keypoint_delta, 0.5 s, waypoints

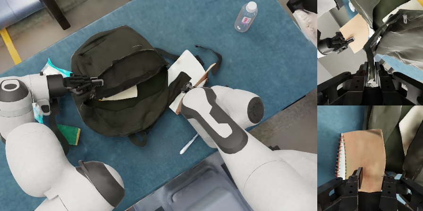R 104 1042 243, -44 83 33, -71 -55 43, 25. L -207 985 268, 92 34 21, -39 67 62, 12. Camera 1181, 0 98 19, 100 0 0

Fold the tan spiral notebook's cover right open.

R367532428511493530538495545 L509500504507491491497506506
